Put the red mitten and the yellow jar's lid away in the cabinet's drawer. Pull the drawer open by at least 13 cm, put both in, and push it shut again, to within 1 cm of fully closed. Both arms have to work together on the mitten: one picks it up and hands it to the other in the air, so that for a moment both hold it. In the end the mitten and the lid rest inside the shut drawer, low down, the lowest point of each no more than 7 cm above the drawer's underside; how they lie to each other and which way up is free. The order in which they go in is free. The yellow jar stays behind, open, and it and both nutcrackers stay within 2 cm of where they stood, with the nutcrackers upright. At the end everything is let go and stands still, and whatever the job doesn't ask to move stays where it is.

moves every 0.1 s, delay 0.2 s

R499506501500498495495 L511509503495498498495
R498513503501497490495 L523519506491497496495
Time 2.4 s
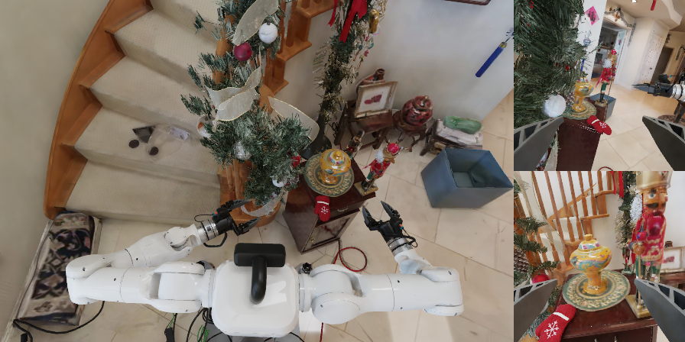C558 R629796391472514595596512527087e627716291 L502779377588507547547478415086e385732300

R499515504502497488500 L529522505489497495500
R499514504501497489495 L528522506489496496495
R500514504501497489495 L528522507489496496495
R500514504501497488500 L528522506489496495500
R500514505502497488494 L527522507490496495494
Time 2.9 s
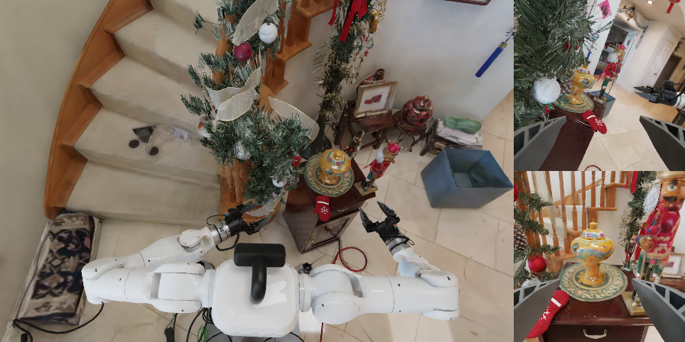C558 R627803392469519593594494533080e627720289 L514789379586510551550462422079e390746303

R499514505502497489494 L528523507489496496495
R499514505501497489500 L528523507489496496500
R499514505501497489494 L528522506489497496495
R500513505502497488495 L528524506489497496495
R499515504501497488500 L527523507490496496500
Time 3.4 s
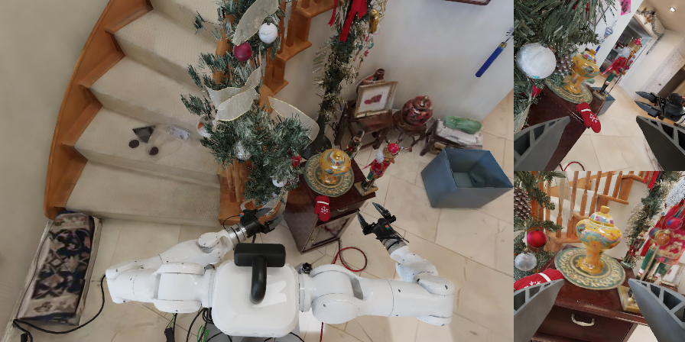C558 R626811394467525591588474539072e626727287 L528800382583514554552444435072e400762305

R499514505501497489494 L528524506489496496494
R499514505502497489494 L528524506489496496494
R500515504501497489500 L528523507489496496500
R499514504501497488495 L528524507489497496495
R500513506502497488495 L528523507489497496495
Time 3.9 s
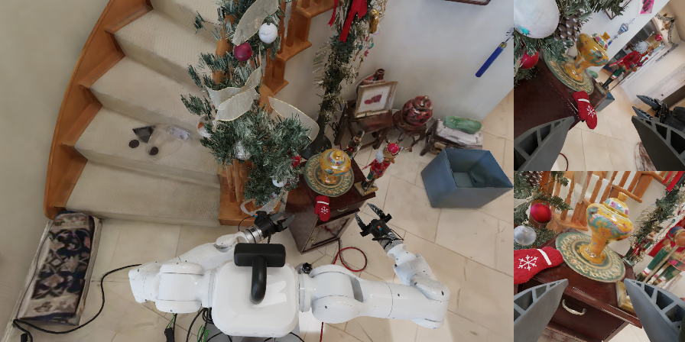C558 R626819395467531589578455544063e625733286 L542811385580519557552430451063e414774308

R499514505501497489500 L527524506489496496500
R499515505501497489494 L528524506489496496494
R499514505502497488494 L528525506489496496495
R499514504502497488500 L527524507490496496500
R498514504501497489495 L527524507489496496495
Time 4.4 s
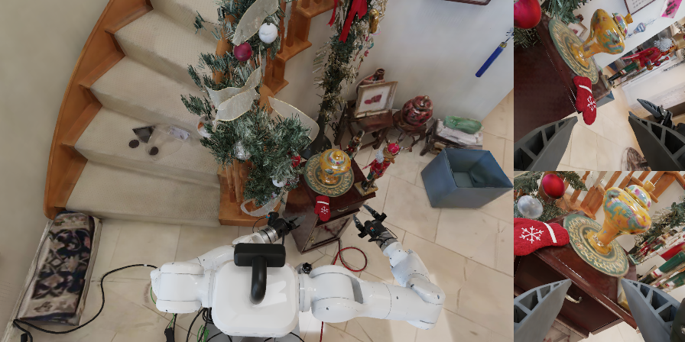C558 R625826397469537588563439548055e624738286 L556822388578525558549418470055e430782309

R498514505501497489495 L527523509489496496495
R498515504501497489500 L527523508490496496500
R499515503501497488494 L527524507490496496494
R499516504501496488495 L527525507489496496494
R498515504501496489500e494514500 L526523509489496496500
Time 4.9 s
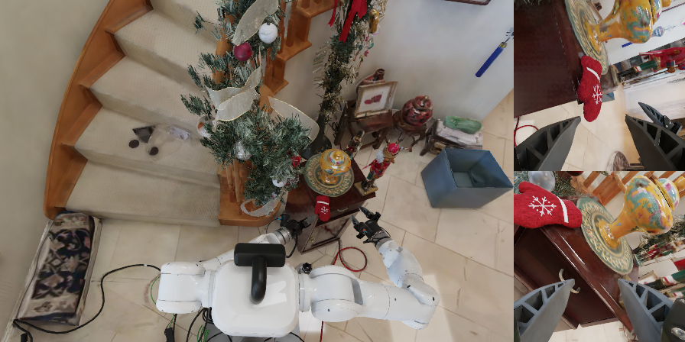C558 R624834399472542586546427550048e622743287 L571834391576530557544411489049e447786311

R498518504501496487494 L515514505493498498500
R498520505502496484494 L504506502
R497521507502495483492 L499502501
R496524505501495483495
R497521505501496484492
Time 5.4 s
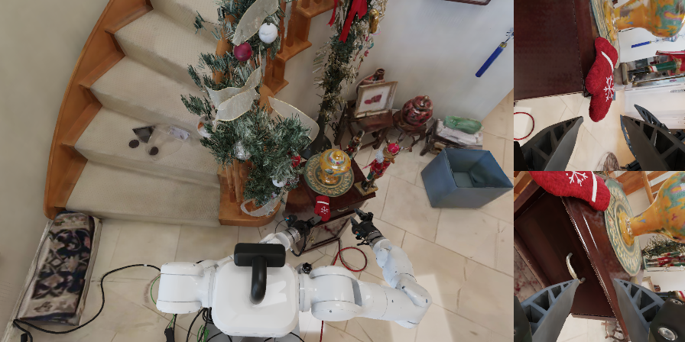C558 R624843402477548585521417552039e619750288 L579841393575534557540409502044e459786312

R496518504501496487494
R497514503501496490500
R499509501501498494500
R499507501501499495495
R499507502501499495495
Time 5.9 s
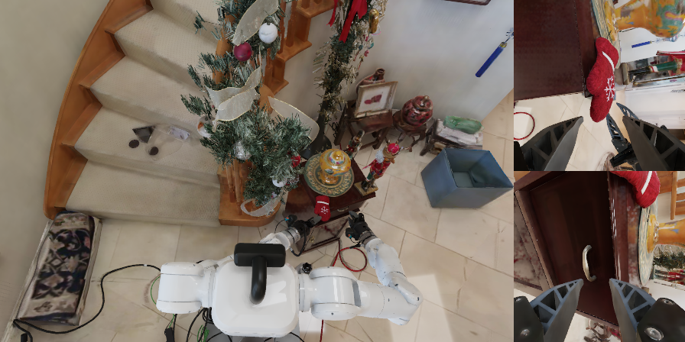C558 R623852403482552584496415552031e616755290 L578841393575534557540409502044e459786312

R498507502500498495500
R499506502500498495500
R499506502501499495500
R499507501501499495500
R498506501500499496500
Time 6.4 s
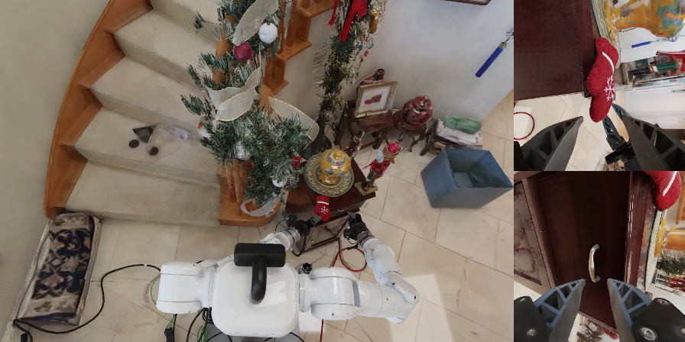C558 R622855404485553584487415551026e615757291 L579841393575534557540409502044e459786312

R500502502
hold
hold
hold
hold
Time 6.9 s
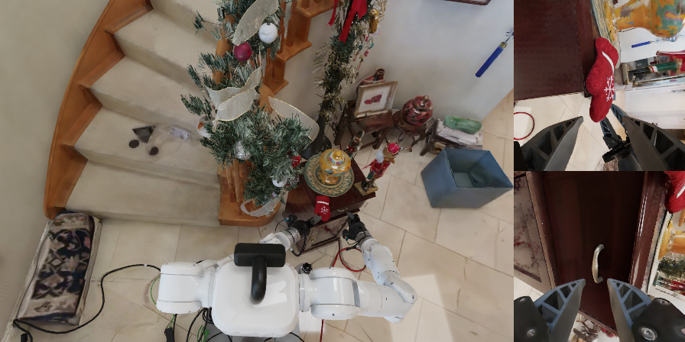C558 R622857405487553584483416551026e614759293 L579841393575534557540409502044e460785313

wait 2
R498507510500499500500 L509503506501499501500
R496513518 L516507511
R495514518500499500500 L518507511
R497512510 L510509507501499502500
R499508509 L507507506
R498507508 L507506506
R497505508 L506505506
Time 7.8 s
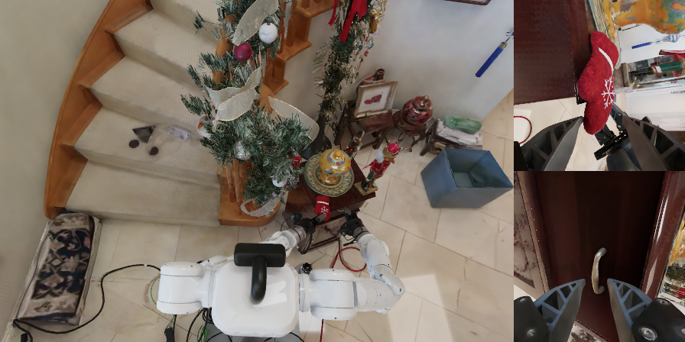C558 R621862412486553583481416551026e608764300 L585843397574534558541409501044e468783316

R497505506 L504505505
R498504506500499501500 L504504504
R498504505 L504503504
R499503505 L504503504
R498504504 L504504504
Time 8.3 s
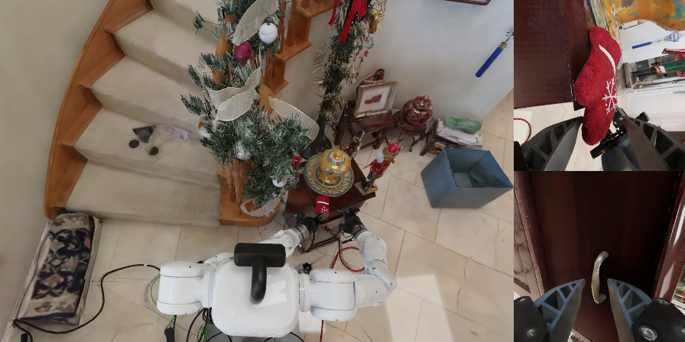C558 R620864416485553583481416551026e604767305 L589845399574534558542409501044e474781318

R498502504 L503503502
R499501501500500500474 L500502501500499500460
R499500500501500500474 L499502500500499500460
R500500500501500500487 L500501500500500500470
R500499500500500500492 L499503500499500500487
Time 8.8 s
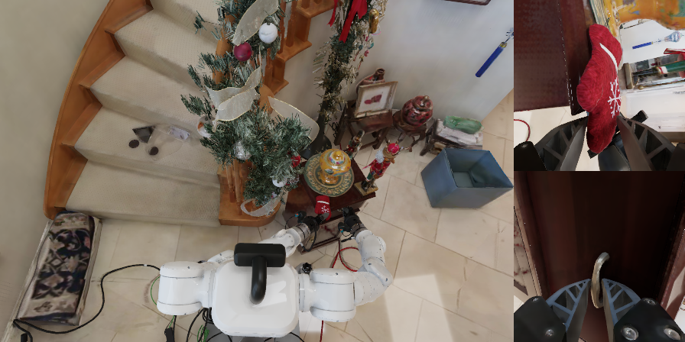C558 R620865417485554583481416551011e602768308 L590845400574534558541409501022e477779319

R500499500500500500492 L498503500499500501487
R500499500500500500492 L498503500500500501487
L498502500
L498503499
L498502500
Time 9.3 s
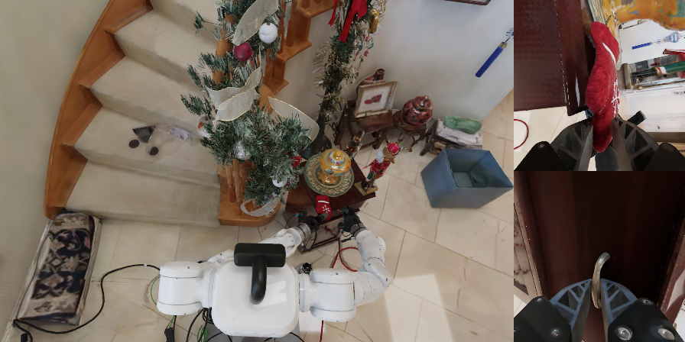C558 R620866417485554583481416551009e602768308 L591845400574534558541409501014e477779319

L499502500
L499502500
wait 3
R504500490 L500488496501500501490
R508500479 L500475492502501502490
R512499470 L499472488507505502490
R513499468 L500472489512508502490
R508500480 L500484493508505501490
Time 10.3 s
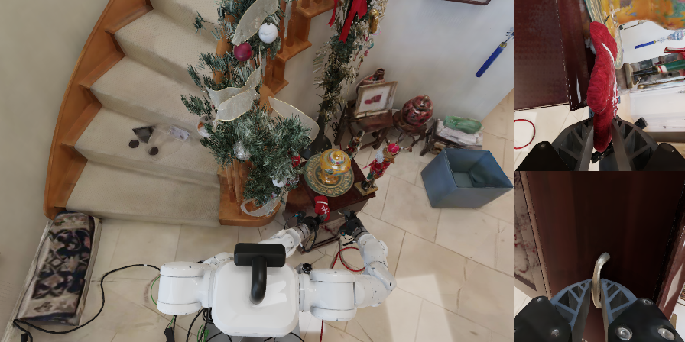C558 R622866411485554583481416551009e605767304 L588842398573536558545411498012e472781318

R508500480 L499489492508505502490
R511500472 L496490489512508504490
R509500476 L496492492510506503490
R509500478 L497491493510506503490
R510500474 L498489491512508503490
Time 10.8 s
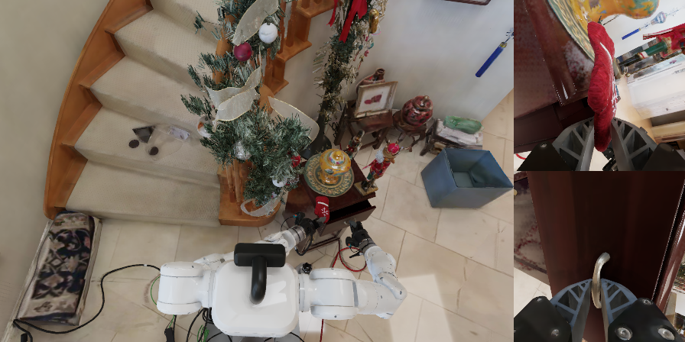C558 R627865398485554583481416551009e610764295 L585839394577532556550416479012e463783318

R509500477 L496492493510507503490
R507500482 L497492493509506503490
R506500483 L499490492510506502490
R506500484 L499491492509506502490
R505500488 L500492494507505502490
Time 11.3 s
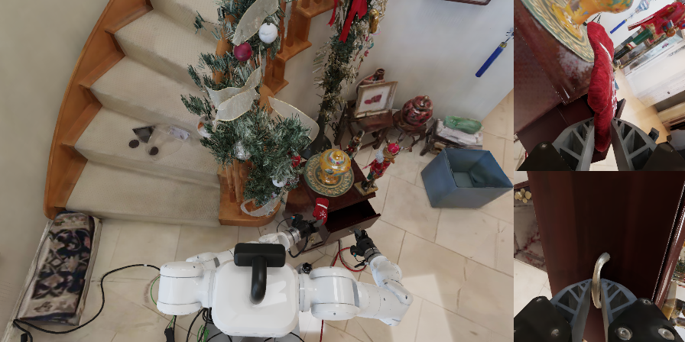C558 R631865388485554583481416551009e612761290 L581838390580528553553425460011e456783319

R503500492 L502492497504503500490
R502500493 L502492496504503500490
R502500493 L501492495506504501490
R502500493 L500493495506504501490
R502500493 L500493495505504501490
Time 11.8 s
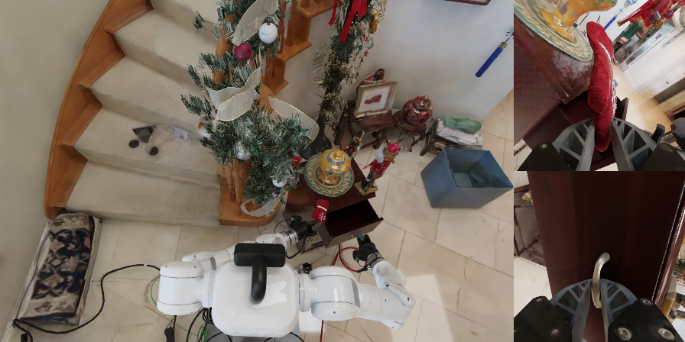C558 R633865383485554583481416551009e613760288 L579837388582527550553431450011e453783320

R502500493 L501492495505504501490
R502500493 L501492495506504501490
R501500495 L502493495504503500490
R501500497500499501519 L503493497502502499490
R500500498500499501519 L505492499
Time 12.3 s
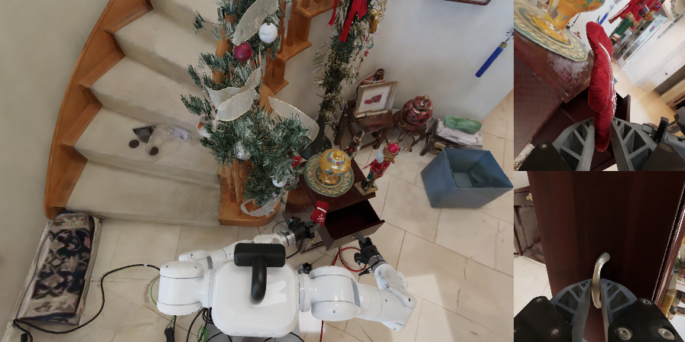C558 R634865380485554583481416551009e613760287 L577837386584526548553438442011e450782321

R501501499500500500514 L505492499
R500502498 L505493499
R500502498 L505493499
R500502498 L504495499
R500502498 L503496499
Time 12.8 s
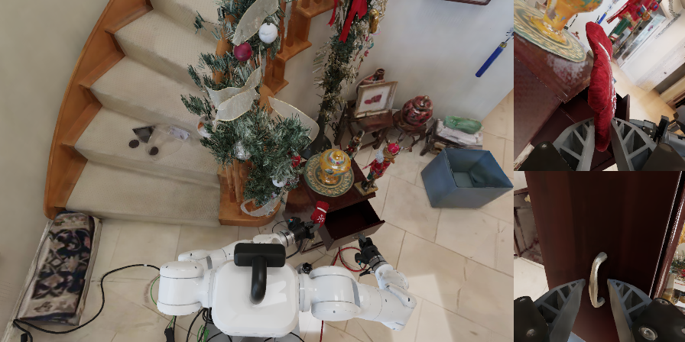C558 R634865380484553583482415550026e613760287 L578837386584526548552438441011e449782322

R500502499 L502497499
L501499500
hold
hold
hold
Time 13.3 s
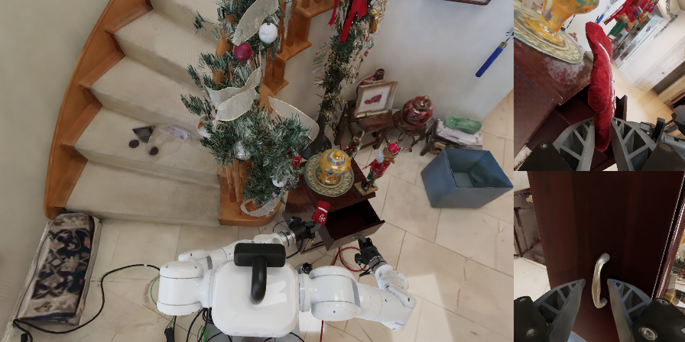C558 R634865379484553583482416550026e614759286 L578835386585525547551438440011e449782322

hold
R500489491499500500513 L497500498506504503490
R499478481497501500513 L495500495512508506490
R494469484494501500512 L492501496513508507490
R485463495493501501505 L493501495512508506490
R485468500495500501500 L495501496510506505490
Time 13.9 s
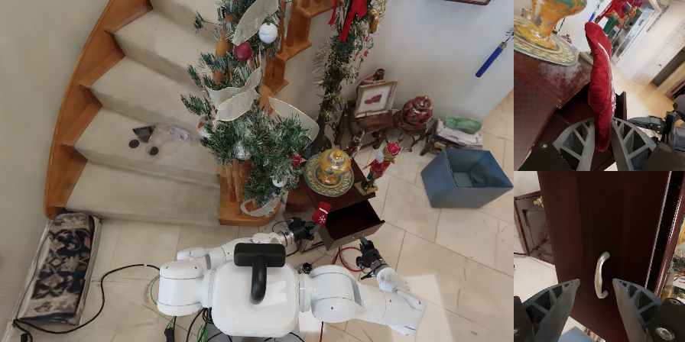C558 R634861373486557581483418554039e618750283 L577835385587524544550448430011e448781324

R483471501493500501500 L495502497509505505490
R482470500491501501500 L496501496509506505490
R479466502491501501500 L495501497509506505490
R480468500491501500508 L494501497510506505490
R479469498490501500508 L494501496510506505490
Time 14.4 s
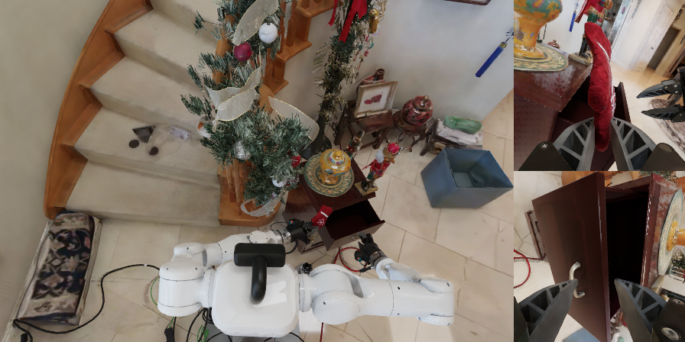C558 R627846373487567573486426565042e626723288 L575835383589524538545466417011e444778328

R480469498490501501505 L495501496509506505490
R480467500490501501500 L495501496509506505490
R480467499490501501500 L495501496510506505490
R479467499490501501500 L494501497510506505490
R479469499489501501507 L494500497510507505490
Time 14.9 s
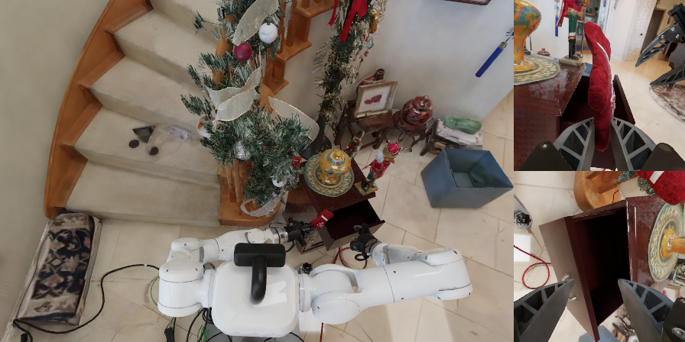C558 R618830373488578561490438578050e623698299 L573835381591525533537486408010e441776331

R478468501490501501508 L494500497511507505490
R481472502492501500505 L495501496510506505490
R478478501490502500500 L494502495511507506490
R473480501487503501500 L493501495513508507490
R469483504488502501500 L492502496514508508490
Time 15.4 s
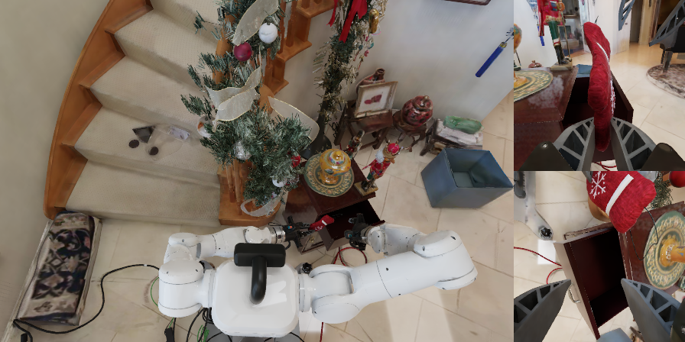C558 R608816372489588545495454589057e614680302 L571835379593526526525507403010e439773334

R471487505488502501500 L492502495514509508490
R470495503488502501500 L495501497508505504490
R471498506490501501500 L497501500
R472507506493500501496 L499502499
R478512507497500500500 L499501499
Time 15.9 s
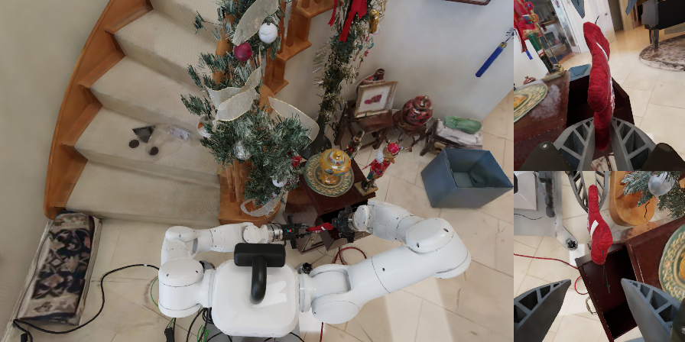C558 R594811372489596524501476597057e609675308 L568835378593531521512528405010e436769338

R481513505498500501500 L499502499
R487512505499500501490
R492511505500500500490
R494510504501501500494
R495508504
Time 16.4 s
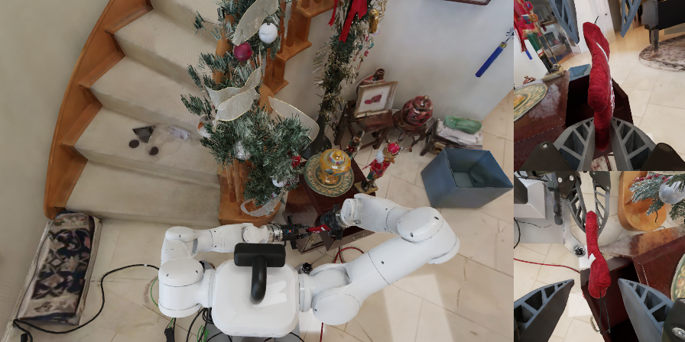C558 R586817374488598518501482598048e609680317 L568835377593531521512528405010e436769338

R496507503
R497506503e497502508
R497505502e496501507
R497505502
R496505502
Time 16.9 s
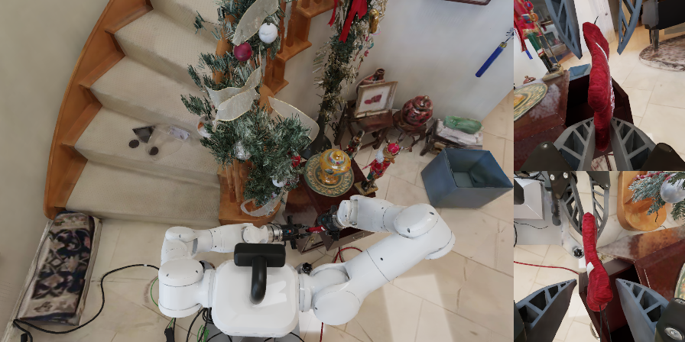C558 R584821375488597519502481598045e609683320 L568836377593531521512528405010e436769338

R497503502500499500460
R499500502500500500460
R499500501500500500470
R499500500500500500483
R499500500500500500484
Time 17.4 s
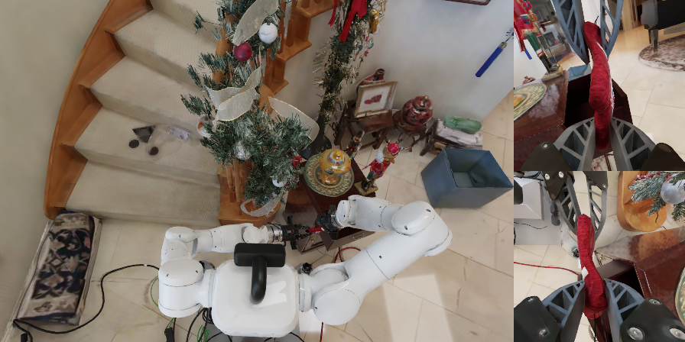C558 R583822376488597519502481598018e608683322 L568836377593531520512528405010e436769338

R499500500500500500484
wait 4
L500499501500500500523
L500499501500500500523
L500499500501501500517
hold
hold
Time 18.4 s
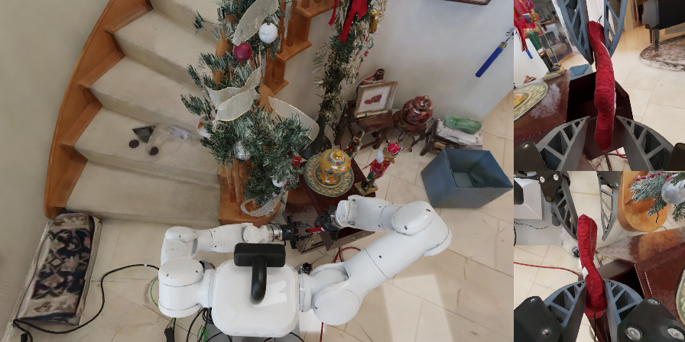C558 R583822376488598519502481598016e608683322 L568836378593531521512528405030e436769338

L500501498
hold
R514504505 L489496496500500500510
R528507511500502500490 L477492494500500500510
R529507509499503499490 L478493495500500500506
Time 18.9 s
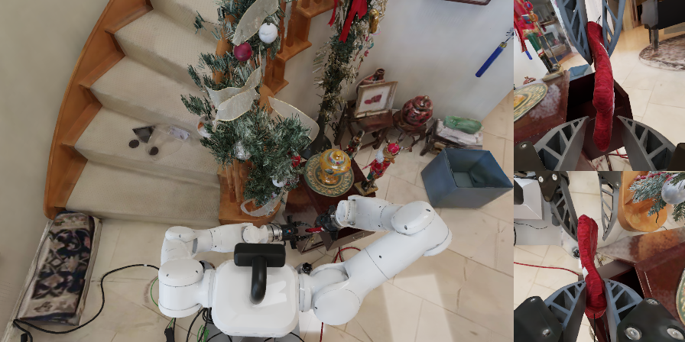C558 R583822376488597519501481598016e609684322 L567835377593530521512529405033e435769338

R527506511499503500490 L482493494500500500511
R529507513499504500490 L481492493500500500510
R535506517499505499490 L477492494500500500506
R533506518499505499490 L478492494500500500510
R534506520500505499490 L479491493500500500510
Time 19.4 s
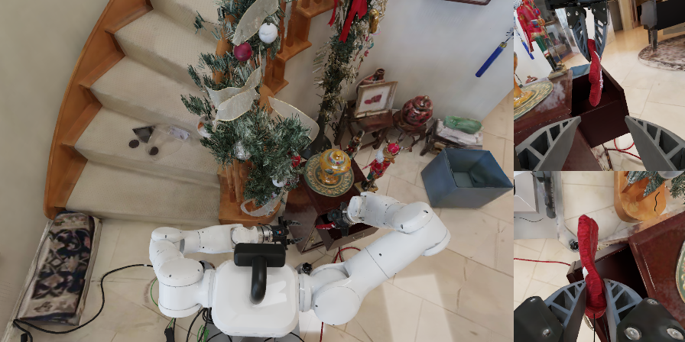C558 R598826382489598518506483598016e610688324 L556832375593531521512528405050e424765336

R533506519500505500490 L480491493500500500506
R522503512500504500490 L487494496
R521508512499504499490 L495497498
R523515514499505499490 L500498498
R529516517499505499490
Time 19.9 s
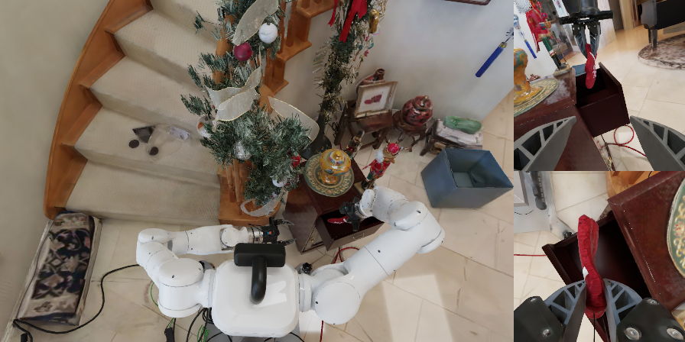C558 R612829389491598518514483598015e611695327 L547829373593531521512528405060e416761333

R524519518500505500490
R522524517500505499490
R519527515499505499490
R512515511500503499490
R512516511501504499490
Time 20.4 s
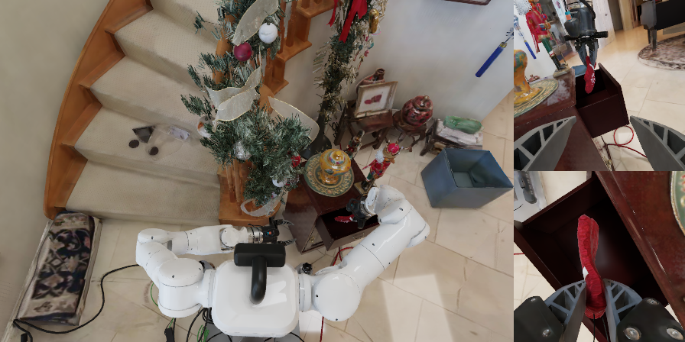C558 R624841395493598516523486596015e609708335 L547829373593531521512528405060e416761333

R514524513500505500490
R516530511499506500490
R515525518502509500490
R513525517504512500490
R509519514506515501490
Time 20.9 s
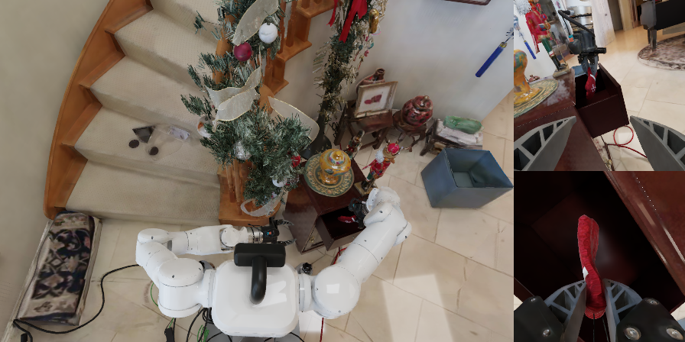C558 R631854400495599516532486594015e605724340 L547829373593531521512528405060e416761333

R505513512507517502490
R503510510507518503490
R502510506507518503490
R501509507508518503490
R500511505507518503490
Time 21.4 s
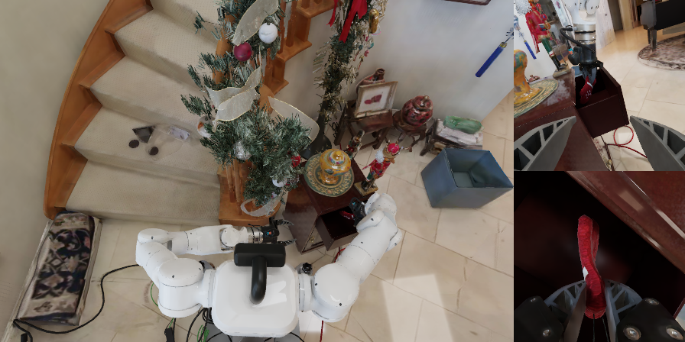C558 R634863406499596528558478579015e603735339 L547829373593531521512528405060e416761333

R500512504507518503490
R499511506507518503490
R500511505507518503490
R500510506507518503490
R500511506507518503490e495510500
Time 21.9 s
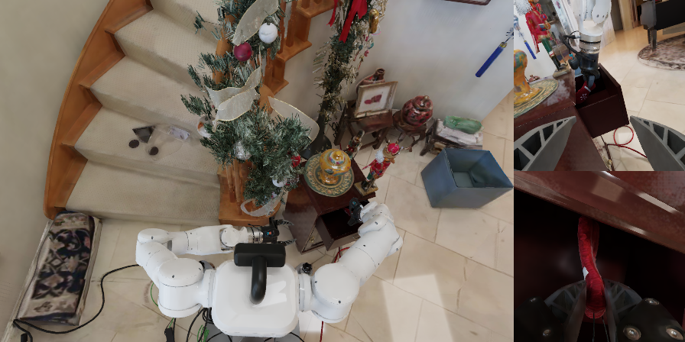C558 R634868409506591540581472552015e604739336 L547829373593531521512528405060e416761333

R499511506507516503490
R499508503504509501490
R501506503502505501490
R501505505502504501490
R500506503502504501490
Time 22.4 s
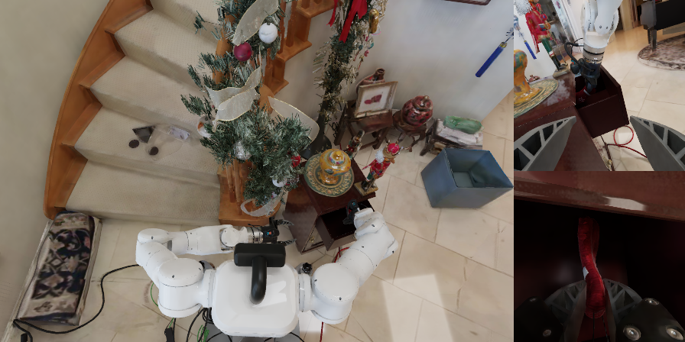C558 R634873411513587547592471527015e603744335 L547829373593531521512528405060e416761333

R500505504502504500490
R500505504502503500490
R500505503501503501490
R501504503501503501490
R500502502501501500524
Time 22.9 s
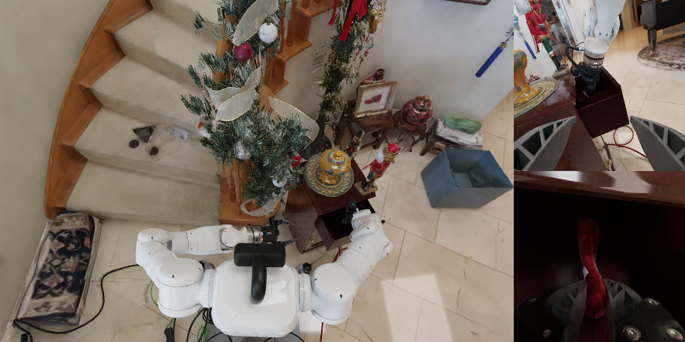C558 R635877412516586548594472520015e600748335 L547829373593531521512528405060e416761333

R499500501500500500524
R500499500500500500519
R500499501
hold
hold
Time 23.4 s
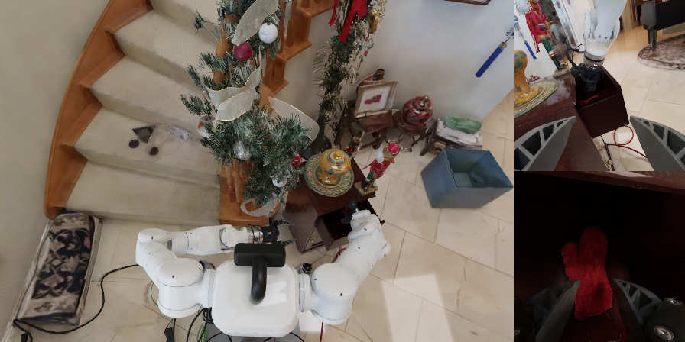C558 R635878413516586548594472518038e599750335 L547829373593531521512528405060e416761333

hold
hold
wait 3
R497483497
R495466495
R497456489
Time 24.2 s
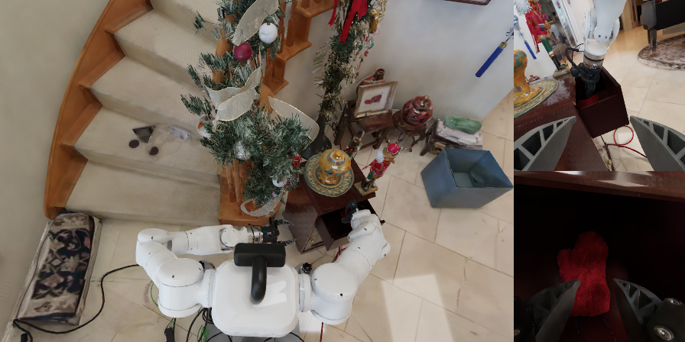C558 R634876413516586549594472518038e601748334 L547829373593531521512528405060e416761333

R495459478
R494455478
R492454477
R490454480499501502500
R488454485500502503500e517468469
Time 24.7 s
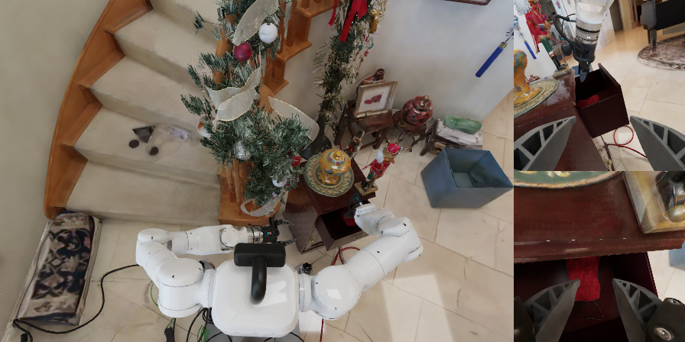C558 R632852409517585549594471518038e614724328 L547829373593531521512528405060e416761333

R486455497500503505500e511474476
R485457505499503506500
R484455514500503508506
R482453520501504509506
R482453523501504508506
